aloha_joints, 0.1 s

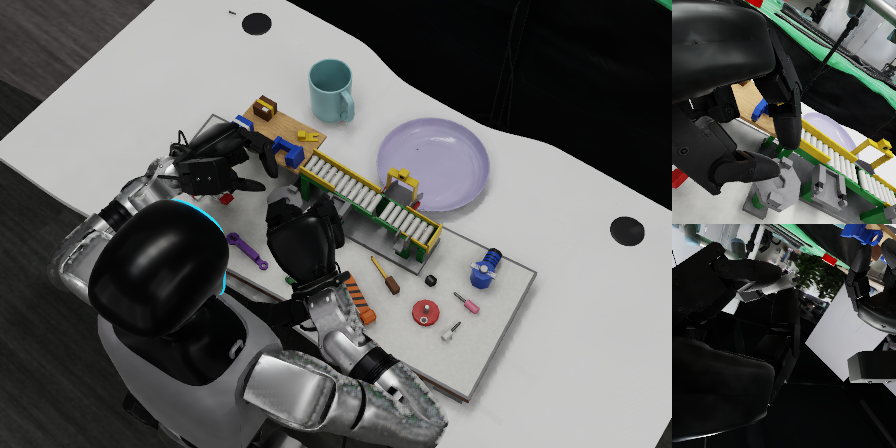R joints -29 -47 64 -38 -86 28 -9, 252 20 247, 76 36 -54, 0 83 55, 9, tips -8 77 128, -6 95 126, -48 45 62. L joints -6 36 -7 -5 9 4 -8, 315 134 168, 17 -69 -71, -92 15 -37, 17, tips 6 -77 129, 8 -96 128, -40 -46 63. Camera -286 -384 1383, 42 27 -86, 55 -84 0
[-0.111, 0.634, -0.130, -0.084, 0.151, 0.073, -0.135, 0.17, 0.006, -0.077, 0.129, 0.008, -0.096, 0.128, -0.040, -0.046, 0.063, -0.501, -0.828, 1.119, -0.669, -1.503, 0.482, -0.158, 0.09, -0.008, 0.077, 0.128, -0.006, 0.095, 0.126, -0.048, 0.045, 0.062]

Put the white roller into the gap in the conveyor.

[-0.111, 0.634, -0.130, -0.084, 0.151, 0.073, -0.135, 0.22, 0.006, -0.078, 0.129, 0.008, -0.096, 0.128, -0.040, -0.046, 0.063, -0.551, -0.873, 1.107, -0.622, -1.459, 0.420, -0.323, 0.00, -0.008, 0.077, 0.128, -0.006, 0.095, 0.127, -0.048, 0.045, 0.062]
